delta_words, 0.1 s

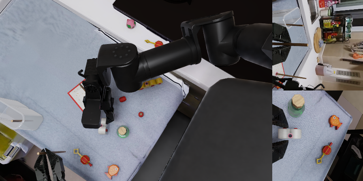R -122 847 84, -4 91 -41, -100 -2 5, 30. L -244 667 -20, -36 18 92, 93 1 37, 5. Camera 926, 0 97 22, 100 0 0

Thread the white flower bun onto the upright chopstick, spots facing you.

R left 2 down 1 cw 1 tipright 1 close 1 L right 0 tipaway 0 close 5
